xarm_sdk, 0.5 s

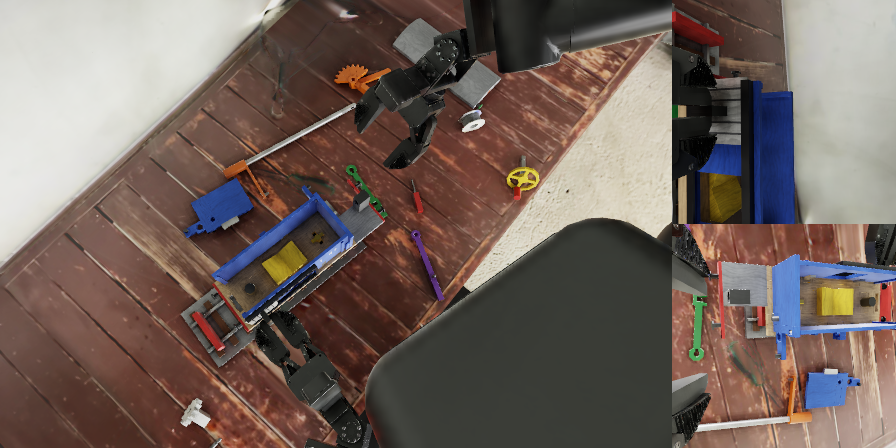R 363 -263 206, 19 50 -85, 97 -22 9, 70. L 300 98 110, 95 -13 -27, -14 -99 -3, 10. Camera 180 48 953, 18 -20 -96, -75 -66 0
right.set_servo_cartesian([362.6, -262.7, 206.1, 174.1, -31.8, 80.6])
right.set_gripper_position(722)
left.set_servo_cartesian([299.7, 97.9, 110.1, -173.7, -74.1, -14.1])
left.set_gripper_position(101)

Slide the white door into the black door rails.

right.set_servo_cartesian([362.8, -262.5, 206.3, 174.2, -31.8, 80.6])
left.set_servo_cartesian([296.8, 83.0, 110.2, -176.3, -74.2, -12.0])
left.set_gripper_position(0)
